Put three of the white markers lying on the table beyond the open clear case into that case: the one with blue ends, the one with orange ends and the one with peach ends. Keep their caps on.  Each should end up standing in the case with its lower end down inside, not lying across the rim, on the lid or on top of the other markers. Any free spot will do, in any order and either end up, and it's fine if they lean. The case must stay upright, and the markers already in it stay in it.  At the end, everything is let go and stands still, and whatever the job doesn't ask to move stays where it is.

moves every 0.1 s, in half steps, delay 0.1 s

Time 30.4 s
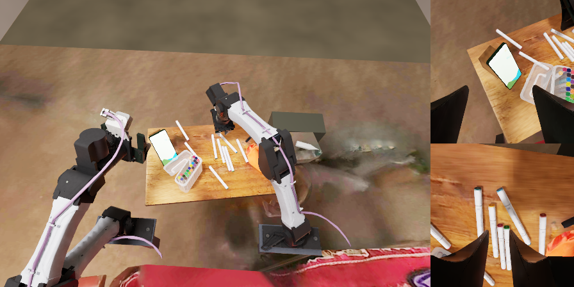C562 R504728385492596527598502520026 L434675349531544584594498467083

R481520508499494504500 L499470494508504501500
R481520508501494504500 L499470494508504501500
R481520509501494504500 L499470494510504500500
R483520507498494502500 L499468494510504500500
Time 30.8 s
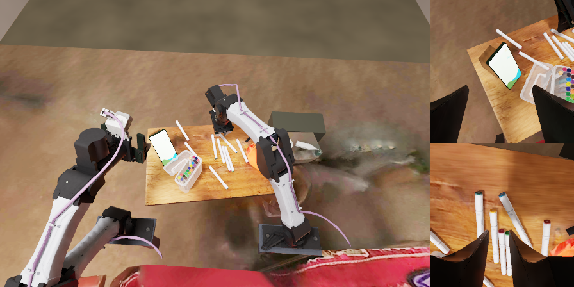C562 R502731385491596527598503522026 L434675349531544584594498467083

R486518503 L499470494508504501500
R487512504 L499470494508504501500
R487502504 L499470494510504500500
R487500506 L499470494510504500500
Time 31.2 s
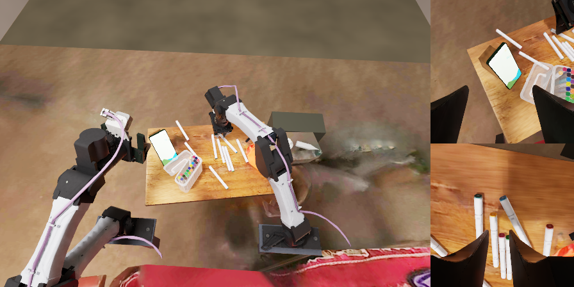C562 R502734385491596525597503523026 L434675349531544584594498467083

R487500506 L499470494508504501500
R487500506 L499470494508504501500
R487500506 L499470494510504500500
R487498506 L499468494510504500500
R487498506 L499470494510504500500
R489500504 L499470496510504500500
R491502504 L499470494508504501500
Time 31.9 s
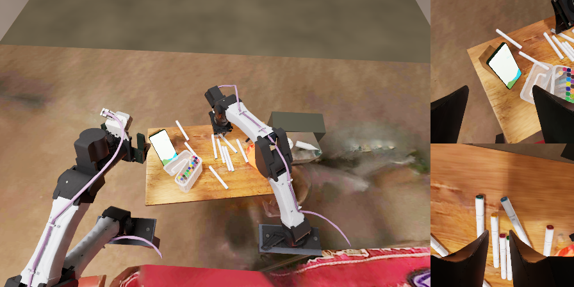C562 R502734385491596525597503523026 L434675349531544584594498467083

R491502504 L499470494508504501500
R491502504 L499470494510504500500
R491502504 L499470494510504500500
R491502504 L499470496508504501500
R490500502 L499470496508504501500
R492498501 L499470494510504500500
R494498501 L499468494510504500500
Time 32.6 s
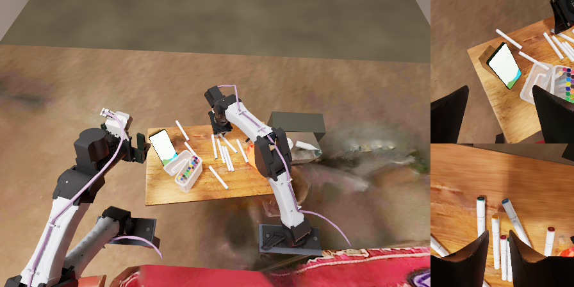C562 R501734386490596525597504523026 L434675349531544584594498467083

R496500499 L499470494510504500500
L499470496510504500500
L499472494508504501500
L499472494508504501500
L499470496510504500500
L499470496510504500500
L499472494508504501500
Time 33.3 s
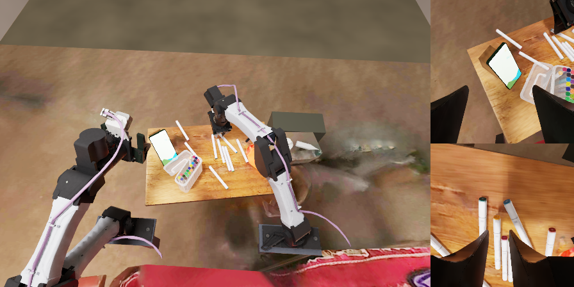C562 R501734386490596525597504524026 L434675349531544584594498467083

L499472494508504501500
L499470496510504500500
L499470494510504500500
R501506496497500496495 L499472494508504501500
R501510494493500495495 L499472496508504501500
R502516489491500494500 L499472496508504501500
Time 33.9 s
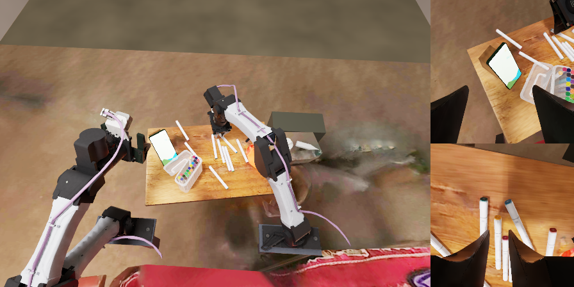C562 R501734386490596525597504524022 L434675349531544584594498467083

R503518491489500494500 L499470494510504500500
R503514491489500494500 L499470494510504500500
R500508498493500495500 L499470494510504500500
R498508500495500495500 L499472494508504501500
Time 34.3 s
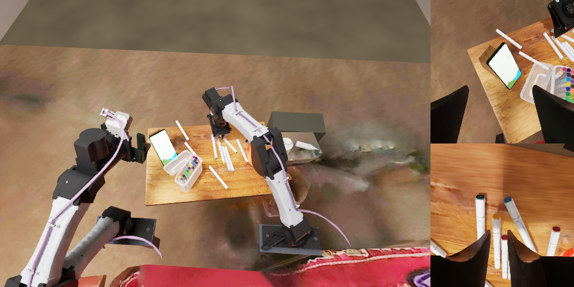C562 R501737384494598519597502524021 L434675349531544584594498467083

R498510500495500495500 L499472496508504501500
R500514500493500495500 L499472496510504500500
R502516502493500495500 L499470494510504500500
R502516502493500495500 L499470494508504501500
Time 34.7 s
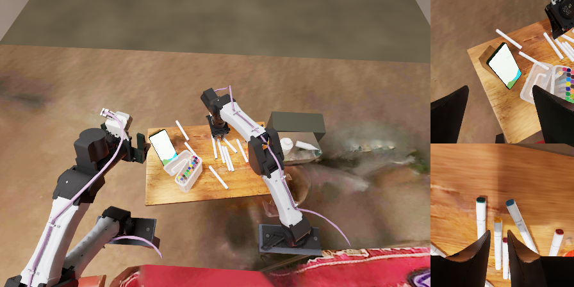C562 R501740383496599515597500525021 L434675349531544584594498467083

R502516502493500495500 L499472494508504501500
R503516504493500495500 L499470496510504500500
R503512504495500495500 L499470494510504500500
R504512499495502497500 L499472494508504501500
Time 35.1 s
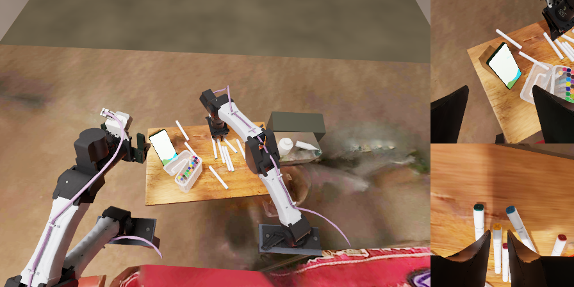C562 R501742383498599511597499525021 L434675349531544584594498467083

R506510497495502497500 L499472496508504501500
R507516495493502495500 L499470496510504500500
R509520492493502495500 L499470494510504500500
R500500500500500500500 L499470494510504500500
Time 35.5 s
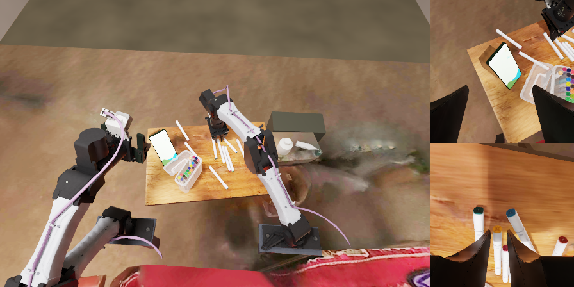C562 R501743383499599510597499525021 L434675349531544584594498467083

R500500500 L499472494508504501500
L499472496508504501500
L499470496510504500500
R500500500500500500479 L499470494510504500500
R500500500500500500479 L499470494510504500500
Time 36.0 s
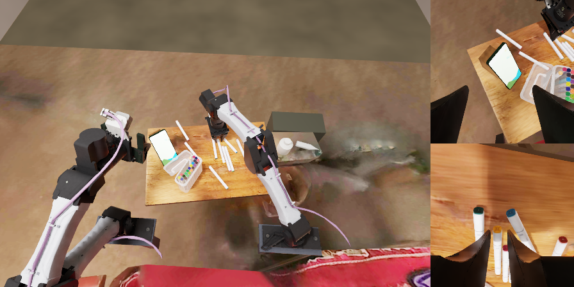C562 R501743383499599510597499525009 L434675349531544584594498467083

R500500500500500500492 L499472494508504501500
R500500500500500500492 L499472496508504501500
R500500500500500500492 L499470496510504500500
L499470494510504500500
L499470494510504500500
L499472496508504501500
L499472494508504501500
L499470494510504500500
L499470494510504500500
L499472496508504501500
L499472496508504501500
L499470494510504500500
L499470494510504500500
L499470494510504500500
L499472496508504501500
L499472494508504501500
L499470494510504500500
L499470494510504500500
L499472496508504501500
L499472496508504501500
L499470494510504500500
L499470494510504500500
L499470494510504500500
L499472496508504501500
L499472496508504501500
R500484500504500501492 L499470494510504500500
R500468498507500503492 L499470494510504500500
R495426495518498509492 L499470494510504500500
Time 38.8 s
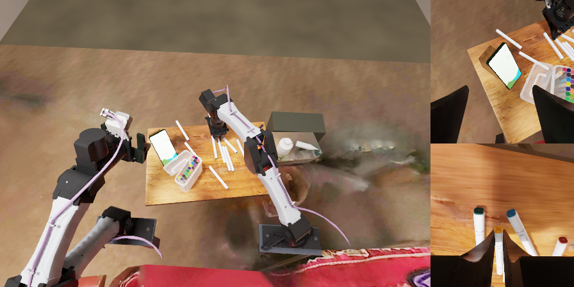C562 R500743384499599510597499525009 L434675349531544584594498467083

R491384494529496513492 L499472494508504501500
R484342489538494518492 L499472496508504501500
R481316487547492522492 L499470496510504500500
R492360491535496514492 L499470494510504500500
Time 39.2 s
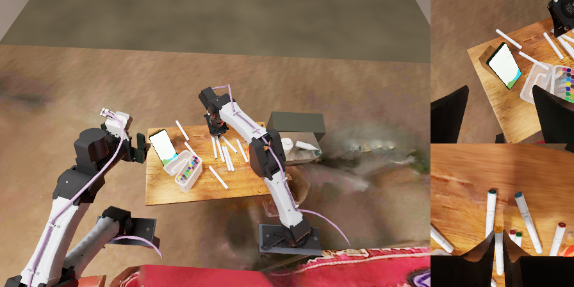C562 R496727383488596526596504529009 L434675349531544584594498467083

R497374484535498512492 L499470494510504500500
R494386481537498512492 L499472496508504501500
R490374467541496513492 L499472496508504501500
R483352462548496518492 L499472494510504500500
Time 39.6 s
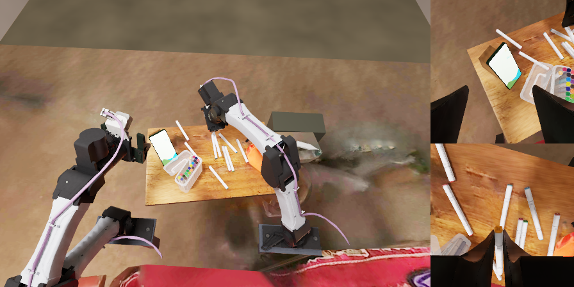C562 R493713381480590539594507533009 L434675349531544584594498467083

R483350460552498519492 L499470494510504500500
R486366458550500519492 L499472496508504501500
R489390453546502518492 L499472496508504501500
R493406450544502516492 L499470494510504500500
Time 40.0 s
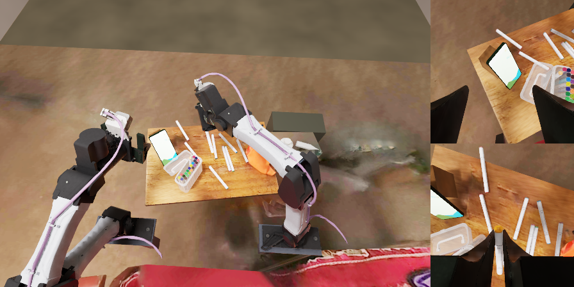C562 R485691375465572560591510541009 L434675349531544584594498467083

R495416448544502516492 L499470494510504500500
R497420448546504516492 L499470494510504500500
R501428447546504516492 L499472496508504501500
R504438446546504516492 L499472496508504501500
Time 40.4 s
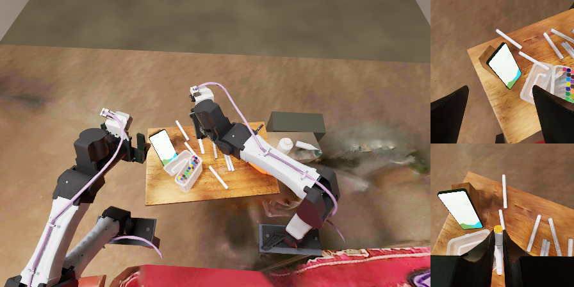C562 R478679366454550573587512547009 L434675349531544584594498467083

R509450448545506514492 L499472494510504500500
R513460447545506514492 L499470494510504500500
R515472448545506512492 L499472494508504501500
R521484449543506513492 L499472496508504501500
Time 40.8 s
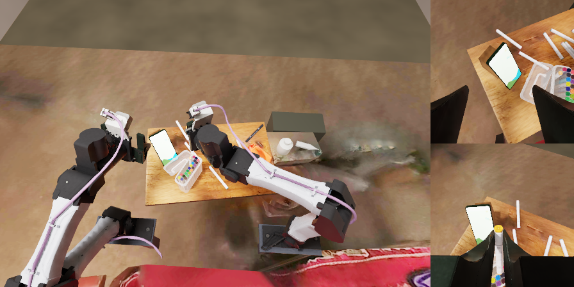C562 R472671356445522581584511553009 L434675349531544584594498467083

R520498456538506507492 L499470496510504500500
R520510464531508502492 L499470494510504500500
R517512472525508502492 L499470494510504500500
R519510484516508499492 L499472496508504501500
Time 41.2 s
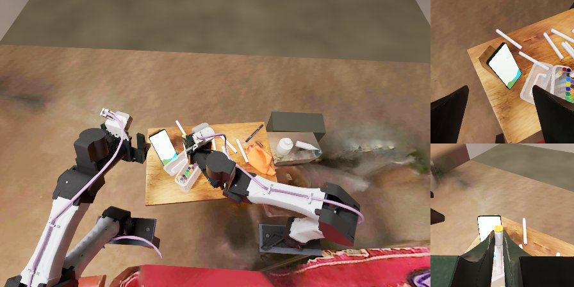C562 R470670348443498582582508557009 L434675349531544584594498467083

R517518495507508495492 L499472496508504501500
R513524502503508495492 L499472494510504500500
R509526503501508496492 L499470494510504500500
R507532503499506494492 L499472496508504501500
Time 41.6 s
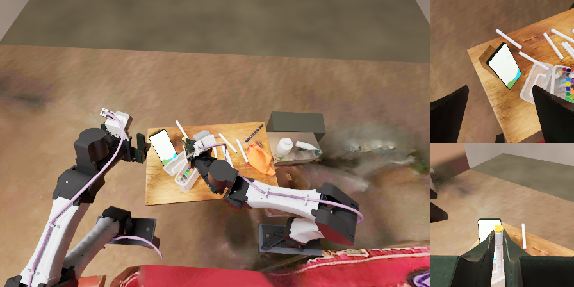C562 R470670346443493582582506557009 L434675349531544584594498467083

R506532501499506494492 L499472496508504501500
R506528501500506498492 L499470494510504500500
R508524501498506498492 L499470494510504500500
R511522504497506496492 L499472494510504500500
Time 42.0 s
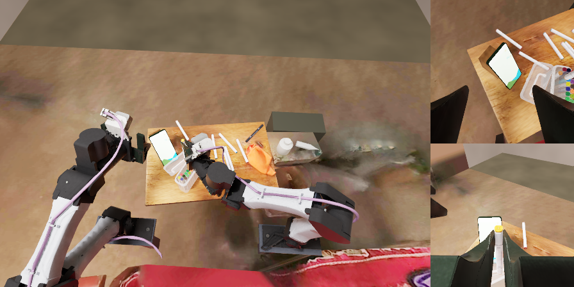C562 R469673346444493582582505557009 L434675349531544584594498467083

R513514504497506496492 L499472496508504501500
R513512504498506498492 L499472496508504501500
R513512504 L499472496508504501500
R513512502 L499470494510504500500
R513512502 L499470494510504500500
R511512502 L499476496508504501500
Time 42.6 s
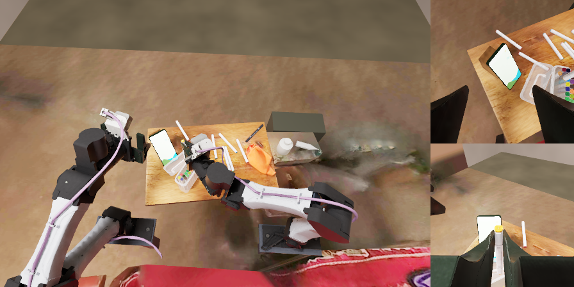C562 R469673346444493583583505556009 L434674349531543585594498466083

R511512502 L499476496508502501500
R511512502 L499476496508502501500
R511512502 L499476496506502501500
R513512502 L497478496506502501500
R511510502 L497478496506502501500
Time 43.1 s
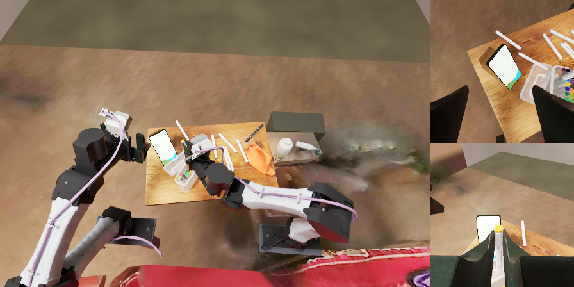C562 R469674346445494583583504556009 L434674349531543585594499466083

R508504501 L499480496506502501500
R506502501 L499480496506502501500
R506502501 L499480496506502501500
R504502501 L497482496506502501500
R504502501 L497482496506502501500
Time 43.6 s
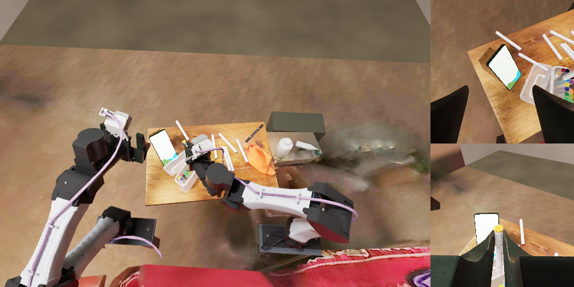C562 R470675346445494584584504555009 L434673349532542585594499466083

R504502501 L499484496
R504502501 L499486496
R504502501 L499486496
R504502501 L499486496
R504500501 L499486496
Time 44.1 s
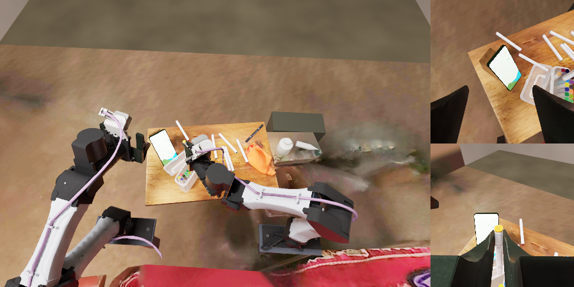C562 R470675347446495584584504555009 L434673349532542585594499466083

L500486498
L500486498
L499488496
R504502497 L499488496
R503508495 L500488498
R505510493 L499488496
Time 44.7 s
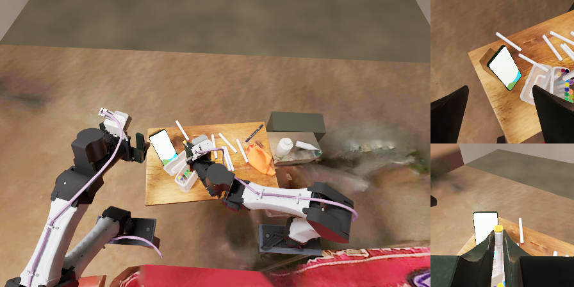C562 R471676346446495584584504554009 L434673349532542585594499466083

R501508494 L499488496
R499510494 L500488498
R497512496 L500488498
R497516496 L499488496
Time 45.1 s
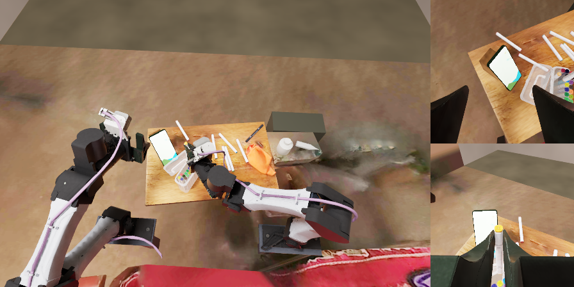C562 R471677346446494584584504554009 L434673349532542585594499466083

R497520496 L499488496
R495522497 L500488498
R495518497 L500488498
R495522497 L499488496
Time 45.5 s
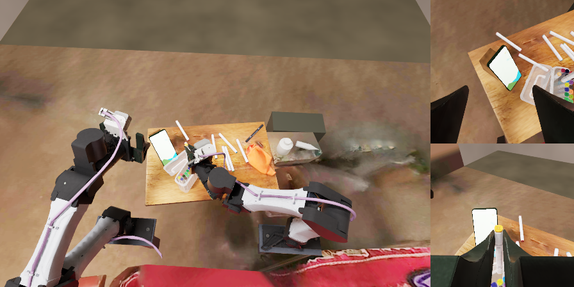C562 R471680346446494584584504554009 L434673349532542585594499466083

R497520496 L499488496
R497520496 L500488498
R497520496 L500488498
R497520496 L499488496
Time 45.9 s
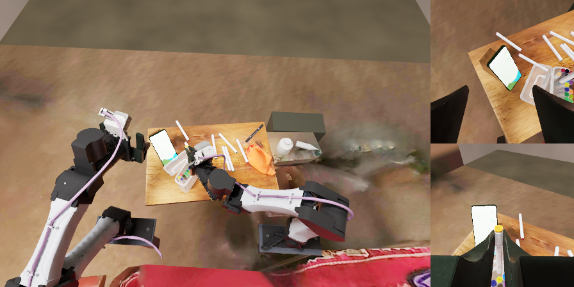C562 R472682346446494584584504554009 L434673349532542585594499466083

R497520496 L499488496
R497522494 L500488498
R495522495 L500488498
R495520497 L499488496
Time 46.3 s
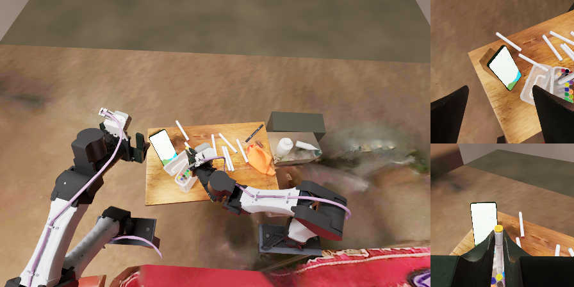C562 R472685345446494584584505554009 L434673349532542585594499466083

R495520497 L499488496
R497520496 L500488498
R495520497 L500488498
R495522497 L500488498
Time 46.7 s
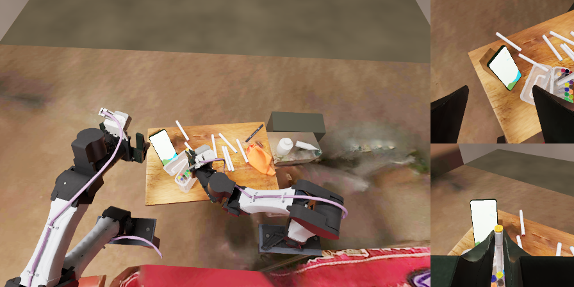C562 R472687345446494584584505554009 L434673349532542585594499466083

R496522499 L499488496
R498520498 L499488496
R495520497 L500490498
R495520497 L500492498
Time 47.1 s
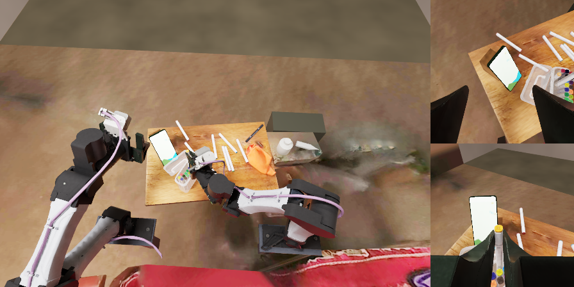C562 R471690345446494584584505554009 L434673348532542585594499465083

R495520497 L500492498
R497522496 L500492498
R497522496 L500492498
R495520497 L500492498
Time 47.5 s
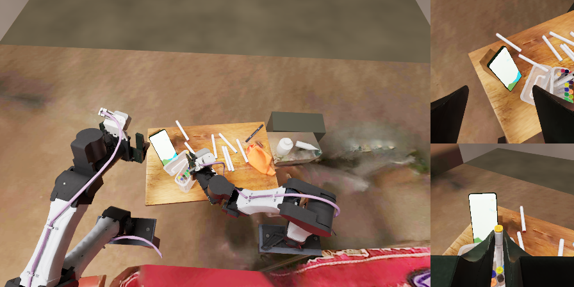C562 R471692345446494584584505554009 L434672348532541585594500465083

R495522497 L500494498
R495522497 L500494498
R495520497 L500494498
R497522496 L500494498
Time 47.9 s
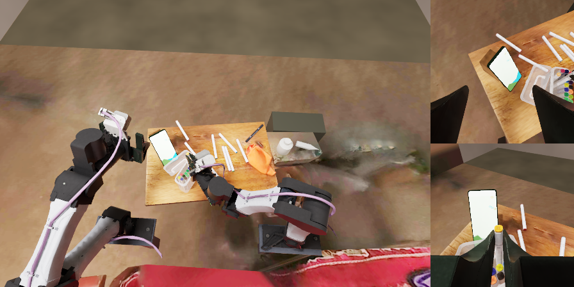C562 R471695345446494584584505554009 L434672348532541585594500465083

R497520496 L500494498
R497520496 L500494498
R495522497 L500496498
R495522497 L500496498
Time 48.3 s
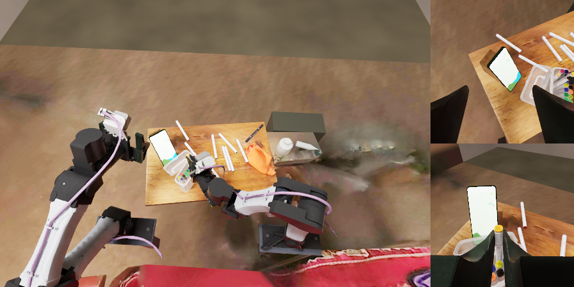C562 R471697344446494584584505554009 L434672348532541585594500465083

R495522497
R495522497
R495520497
R497520496
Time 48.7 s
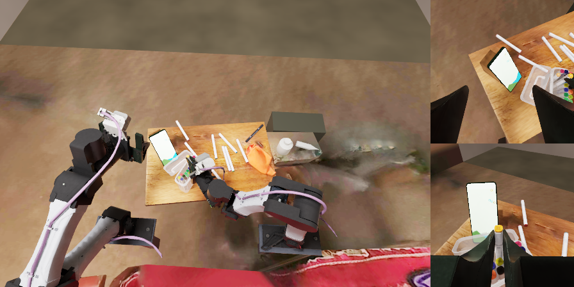C562 R471700344446494584584505554009 L434672348532541586594500465083

R497522496
R497522496
R495520497
R497516496
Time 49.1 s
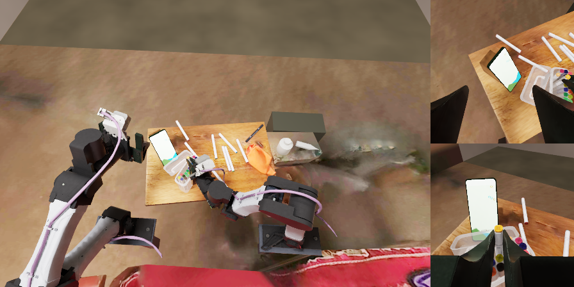C562 R471703344446494584584505554009 L434671348532541586594500465083

R497510496
R497506496
R496506499
R496506499
R496506499
R498504498
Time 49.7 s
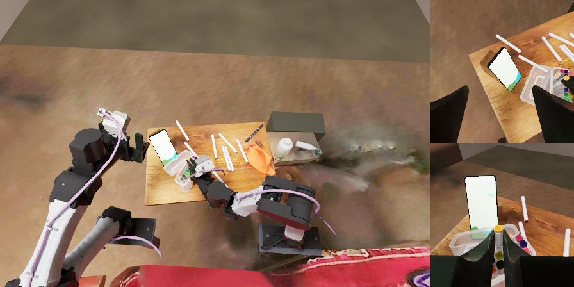C562 R471703344446494584584504554009 L434671348532541586594500465083

R498504498
R498502498
R498502498
R498502498
R498502498
R498502498
R498502498
R498504498
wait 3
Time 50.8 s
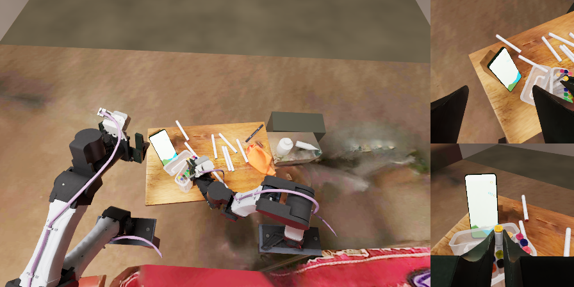C562 R471704344446495584584504554009 L434671348532541586594500465083

hold
R498498500502500500514
R498498500502500500514
R498500500500500500511
hold
